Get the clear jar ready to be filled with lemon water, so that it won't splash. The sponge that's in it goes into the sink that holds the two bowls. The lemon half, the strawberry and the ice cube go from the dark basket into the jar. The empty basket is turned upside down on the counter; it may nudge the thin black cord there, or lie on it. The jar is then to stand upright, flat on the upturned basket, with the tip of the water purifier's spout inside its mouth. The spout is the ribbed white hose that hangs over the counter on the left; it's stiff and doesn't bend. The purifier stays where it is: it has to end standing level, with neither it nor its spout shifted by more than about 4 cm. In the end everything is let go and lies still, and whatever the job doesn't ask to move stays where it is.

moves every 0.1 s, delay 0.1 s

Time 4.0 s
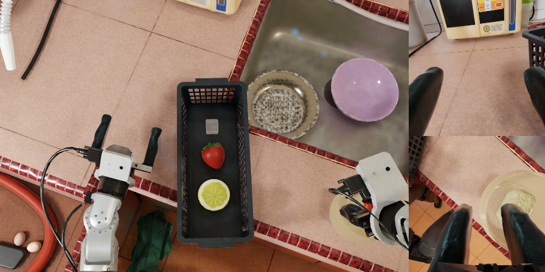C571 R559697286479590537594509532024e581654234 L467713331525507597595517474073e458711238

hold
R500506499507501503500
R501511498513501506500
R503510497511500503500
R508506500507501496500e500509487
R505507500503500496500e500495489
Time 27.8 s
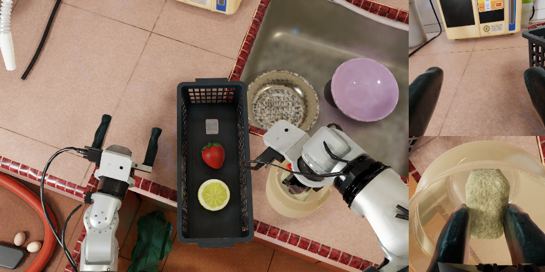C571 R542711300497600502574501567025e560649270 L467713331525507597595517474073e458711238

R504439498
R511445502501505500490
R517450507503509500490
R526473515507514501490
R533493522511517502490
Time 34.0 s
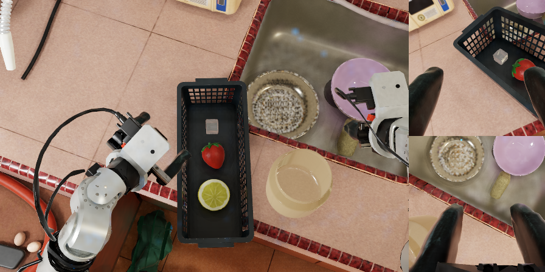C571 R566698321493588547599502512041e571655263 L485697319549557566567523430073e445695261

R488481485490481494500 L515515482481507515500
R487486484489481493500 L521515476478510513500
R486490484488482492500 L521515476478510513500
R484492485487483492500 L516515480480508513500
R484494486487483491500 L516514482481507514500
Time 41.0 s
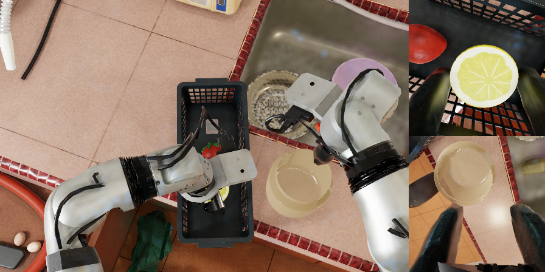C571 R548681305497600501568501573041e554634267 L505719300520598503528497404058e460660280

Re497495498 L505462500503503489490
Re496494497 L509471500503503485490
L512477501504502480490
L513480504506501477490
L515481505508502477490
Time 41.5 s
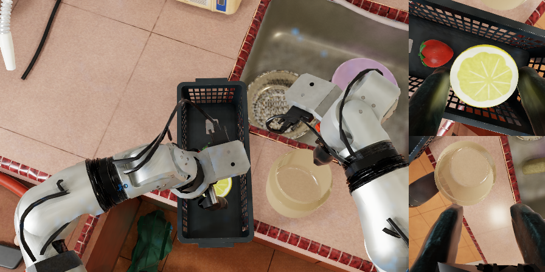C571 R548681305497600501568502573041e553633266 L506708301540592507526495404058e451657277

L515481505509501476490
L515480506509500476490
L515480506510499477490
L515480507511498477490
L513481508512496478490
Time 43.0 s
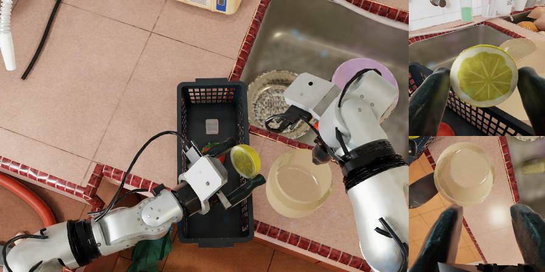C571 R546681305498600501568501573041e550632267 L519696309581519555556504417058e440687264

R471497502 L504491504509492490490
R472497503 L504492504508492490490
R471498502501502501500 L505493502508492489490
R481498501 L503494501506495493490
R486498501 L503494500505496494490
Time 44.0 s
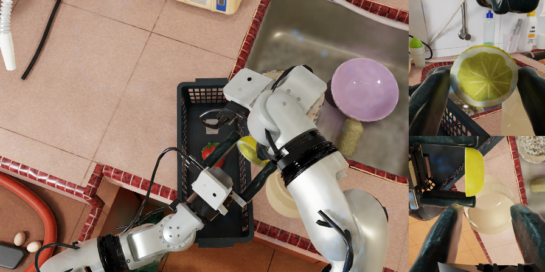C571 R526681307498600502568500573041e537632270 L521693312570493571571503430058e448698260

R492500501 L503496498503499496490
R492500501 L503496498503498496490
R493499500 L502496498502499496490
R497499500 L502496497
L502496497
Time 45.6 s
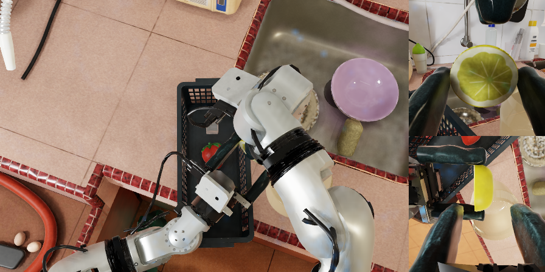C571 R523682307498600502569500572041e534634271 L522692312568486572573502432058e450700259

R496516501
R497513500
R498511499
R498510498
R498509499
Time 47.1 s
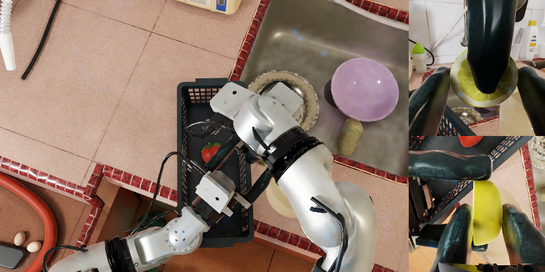C571 R522694307497600501569501572022e537638274 L522692312568487572573502432058e450700259

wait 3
L500499501500500500515
L499499501500500500515
L500500500500500500510
hold
hold
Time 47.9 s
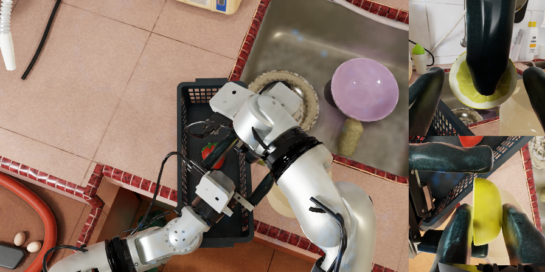C571 R522694307497600501569501572022e536638274 L522692312568486572573502432071e449700258

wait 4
L489501490
L479501478
L474498469
L485495475
R513499501 L481496480496502495500
R526498502500499500490 L473499482492502491500
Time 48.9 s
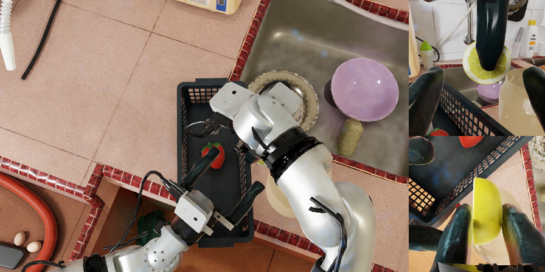C571 R522694307497600501569501572022e537638274 L514692304567487573574501432071e441698252

R527497504 L473500484491502491500
R528499494501497498490 L477497492489502488492
R530500484500497498490 L477498498486503486492
R522502485 L482500501489502489495
R519504483498497500490 L481500501488502488494
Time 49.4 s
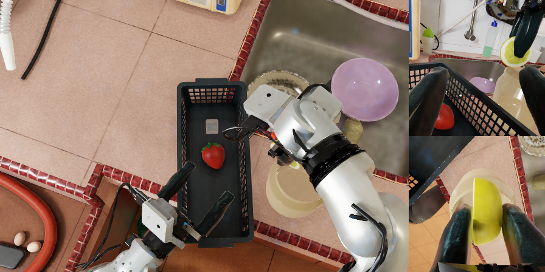C571 R535693305498600502569500572022e547636270 L502693300567489573571480432064e432694244

R525503481499497500490 L478501501486502487494
R519502484 L482502502488501490500
R508502492500497498490 L482500502488501488495
R501502499 L478502502486502487495
L470503503483502485492
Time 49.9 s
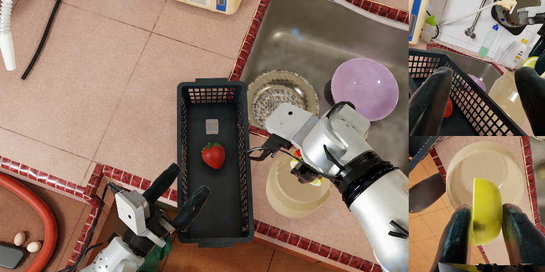C571 R542693299498600500567501574022e555634266 L495694300567490573564457436055e428689241

L470502503482502483494
L471503504482501483492e490480488
L472504504482501483495
L478507504482502483493
L482510504482502484495
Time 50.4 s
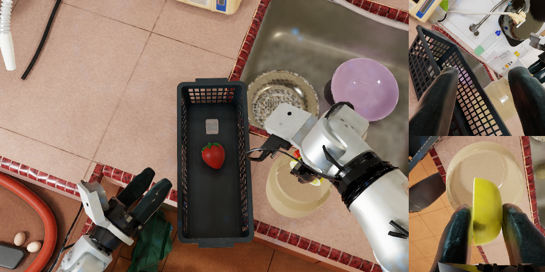C571 R542693299498600501567501574022e555634266 L483695301567492573547428449043e424681236

L487517504481502484493
L491517504483502485495
L495515507485503487494
L497519506484503488500
L499523503484503489494
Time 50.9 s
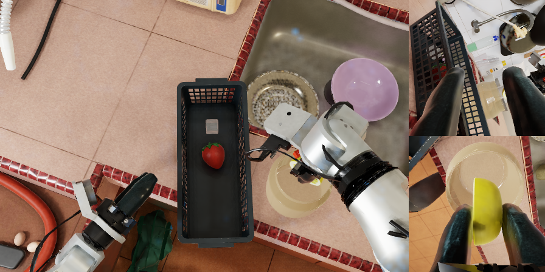C571 R542693299498600501567501575022e555634266 L480702302568493573523407470033e429692227

L499523501485503490495
L500521500487503492500
L500513499492503495500
L500511498493502497500
L501510498493502496500e513509500
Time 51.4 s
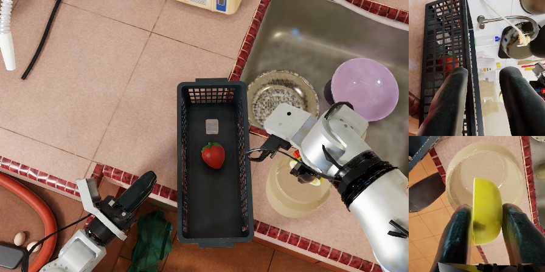C571 R542693299498600501567501575022e555634266 L480709303569496572509401486028e440703225

L502510499493502494500
L501511499493502495500
L501512498492502495500
L502510498493502495500
L502506497496502497500
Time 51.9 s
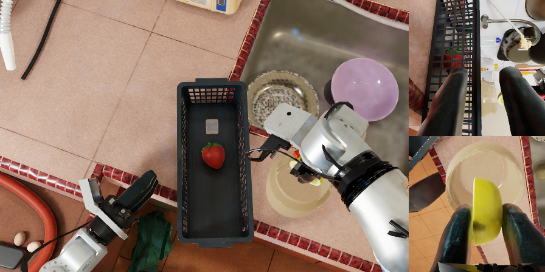C571 R542693299498600501567501575022e555634266 L481713304569497572501400495028e445707226

L502504497
L502502497
L502502498
L503501498
L503501497
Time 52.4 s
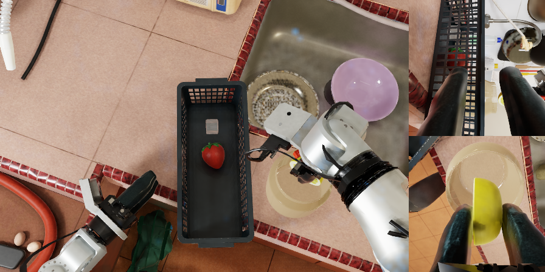C571 R542693299498600501567501575022e555634266 L481714304570498572500400497028e447708226

L502501497
L502500498
hold
hold
hold
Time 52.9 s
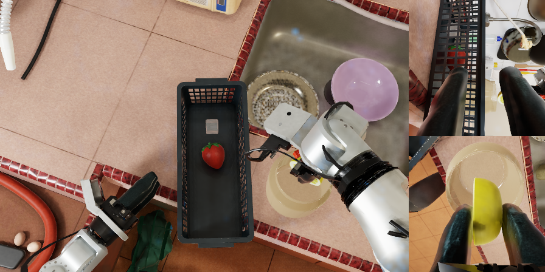C571 R542693299498600501567501575022e555634266 L481714303570497571499400497028e447708226

hold
R500509499
R501519499
R499528498
R497532499
R496531500
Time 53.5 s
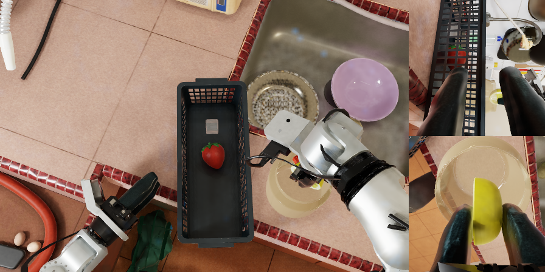C571 R544701299500600500566500575022e556638268 L481714303570498571499400497028e447708226

R495526501
R495520501
R495511501
R495509501
R496510500
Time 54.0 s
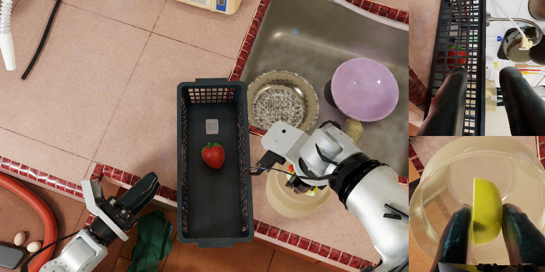C571 R544711299500600500566500575022e557643270 L481714303570498571499400497028e447708226

R496511500
R496508501
R496507501
R497507501
R497507500
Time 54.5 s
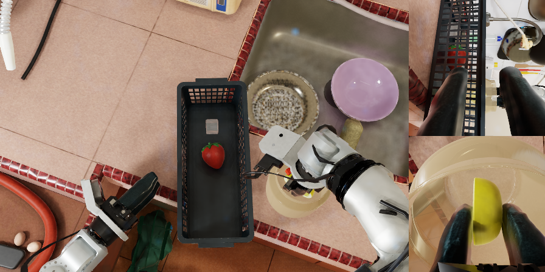C571 R543716299500600500566500575022e557646271 L481714303570498571499400497028e447708226

R497505500
R496503500500501502514
R496501500500500502513
R496500500500500502508
R497499500
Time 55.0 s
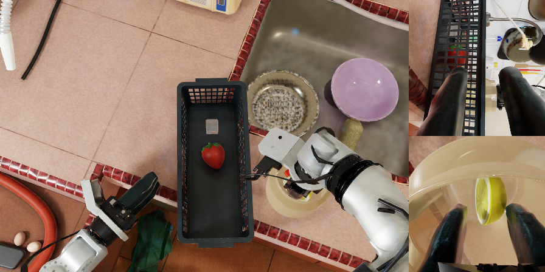C571 R543718299500600501566500575033e557647272 L481714303570498571499400497028e447707226

R498499500
R498499500
hold
hold
hold
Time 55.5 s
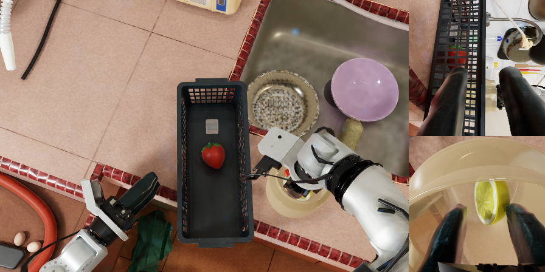C571 R543718299499600501566500575033e557646272 L481714303570498571499400497028e447707226

hold
R499477500
R500455500
R502442499
R505444498
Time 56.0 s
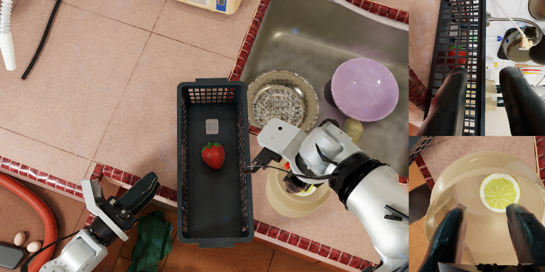C571 R541707300496600502566501575033e557642270 L481714303570498571499400497028e447707226

R492464503501501500510
R479483510503500502510
R469494512504499504505
R464498513505499506509
R464502514506501507509
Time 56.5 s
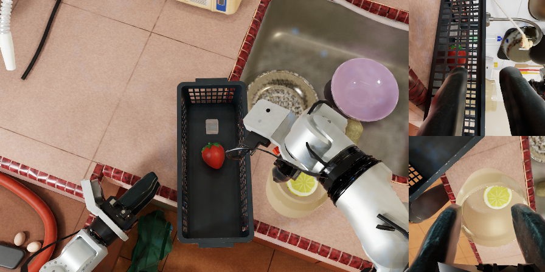C571 R533694302492600505564501577044e551636269 L481714303570498571499400497028e447707226

R462505515506502507505
R462509515506505507500
R464512514506508507500
R468512512505509507500e493521513
R476508509504507506500e497520510
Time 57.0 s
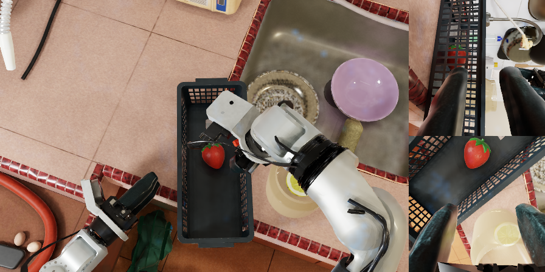C571 R517699308484598515568500573050e545640274 L481714303570498571499400497028e447707226

R481506508504506505500
R483504507504506504500
R483506506503505504500
R485503505503504503500
R488501505503503502500
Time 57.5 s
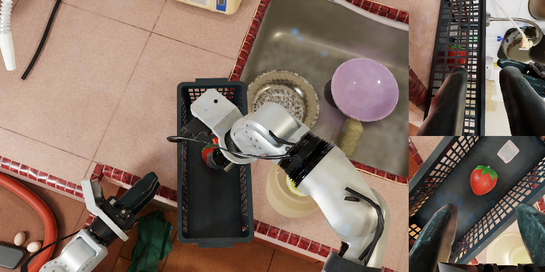C571 R508704311480596521575501567050e545649278 L481714303570498571499400497028e447707226

R490501503502503502500
R491501503502503502500
R491501502501502502500
R491500502501502502500
R493501502
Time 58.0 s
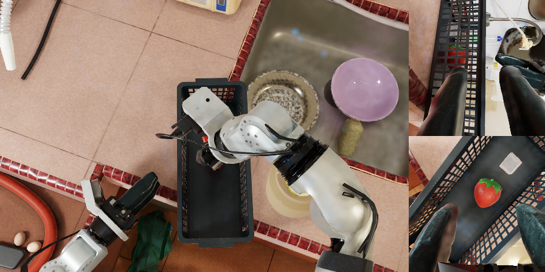C571 R504705313478594525578502563050e543656279 L481714303570498571499400497028e447707226

R495501500
hold
hold
hold
hold
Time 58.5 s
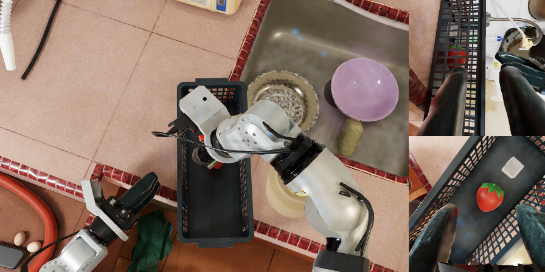C571 R503706313478594525579502562050e542658280 L481714303570498571499400497028e447707226

R500508501501507500500
R500515503501515500500
R499513505501519502500
R503506510503521502500
R505508510503522501500
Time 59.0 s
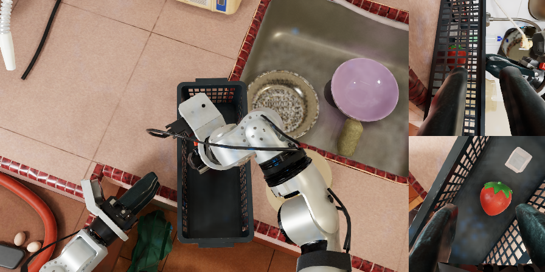C571 R502713313483595527587502548050e537673279 L481714303570498571499400497028e447707226

R504512508503522500500
R503515508503519499500
R501516507503514499500
R500515505503510499500
R499509503503505499500
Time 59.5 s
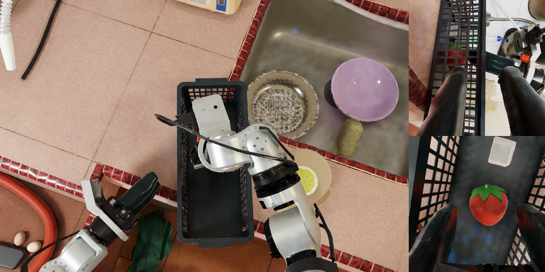C571 R503721316491595531598502521050e534683276 L481714303570498571499400497028e447707226

R498507502503502499500
R498507502
R498508501
R498508501
R499507501502499499500
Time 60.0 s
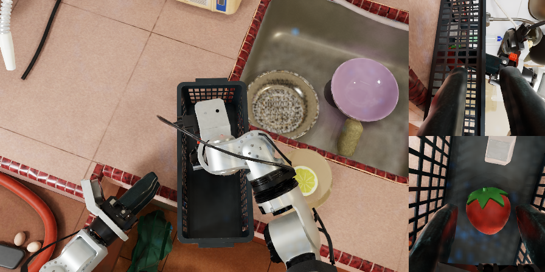C571 R503725316492594532599502517050e534685275 L481714303570498571499400497028e447707226

R499507501
R500507501502500499500
R500504502502500498481
R500500502502500499481
R499499501502499499490
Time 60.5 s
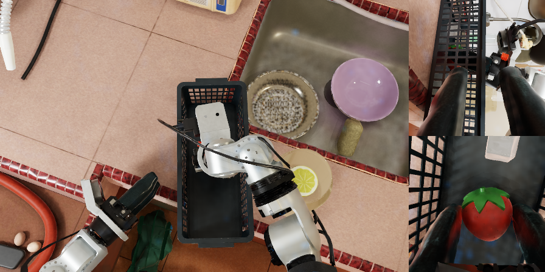C571 R503728316493594532599502515041e535686274 L481714303570498571499400497028e447707226

R499499501502499499492
R499499501502499499492
R499498501501499499493
hold
hold
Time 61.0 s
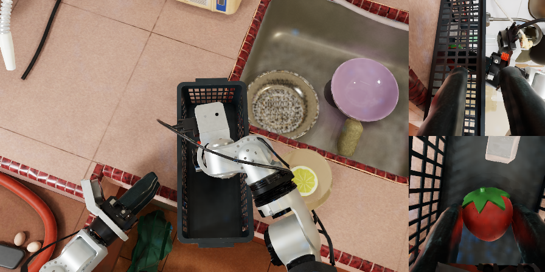C571 R503728316493594533599502516040e535686274 L481714303570498571499400497028e447707226

hold
hold
R498478501501495500490
R497457500501490500490
R495457498499483502490
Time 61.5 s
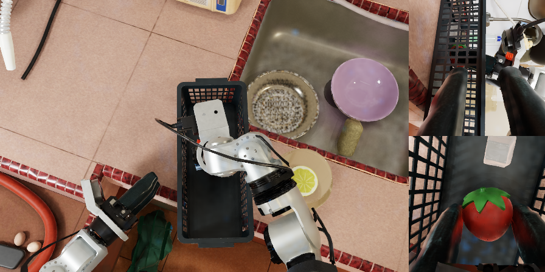C571 R503724317494594535598499519039e534684275 L481714303570498571499400497028e447707226

R496469496498479502490
R499479496497477501490
R498482495497476501490
R503481496498477498504
R506479494498478497500
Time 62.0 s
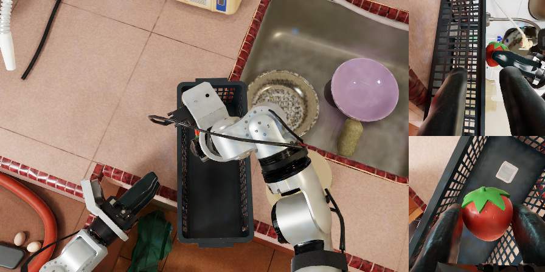C571 R502708317480593530587503549039e536670279 L481714303570498571499400497028e447707226

R514471488497480497490
R525464483496482496490
R533476479493488494504
R537492479491492492500
R539501481491496492490
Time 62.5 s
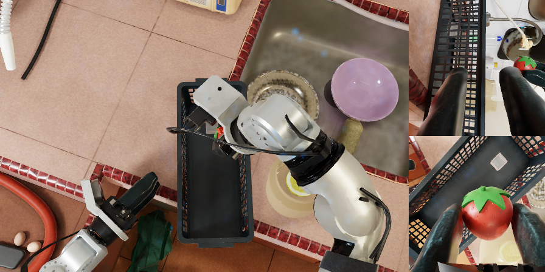C571 R512694311478595521571501570039e545650278 L481714303570498571499400497028e447707226

R527500490495498494490
R526501491495499495504
R531500490495499494500e513483488
R537500489495500493490e514481485
R527503491495500495490
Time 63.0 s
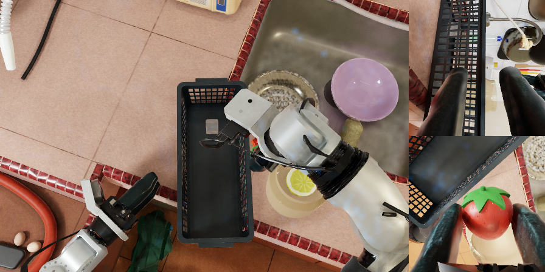C571 R526693305488599512568499573039e552644273 L481714303570498571499400497028e447707226

R521505491494500497504
R520501494496500497500
R521499497498500496490
R517499498499500497490
R514499499500500498504
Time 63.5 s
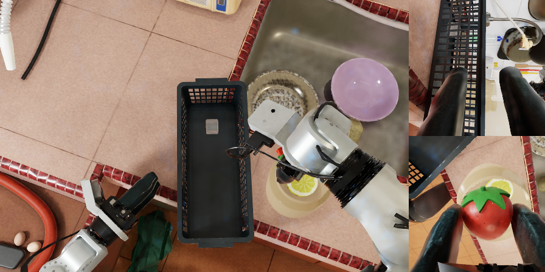C571 R536694300494600503567502574039e556640269 L481714303570498571499400497028e447707226

R511498500500500498500e501492495
R510498501500500498490e499492495
R508500500
R508501499499502500504
R507499500499501500500
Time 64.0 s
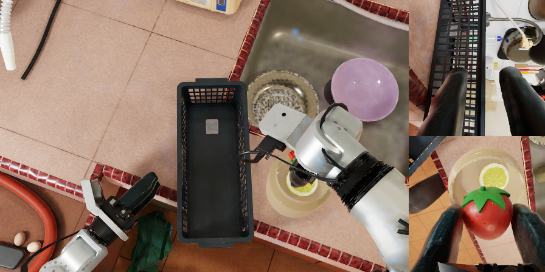C571 R541694299498600501566500575039e557638267 L481714303570498571499400497028e447707226

R505498502500501500490
R504498504
R502498505502501500504
R502498505
R502498505502501500490
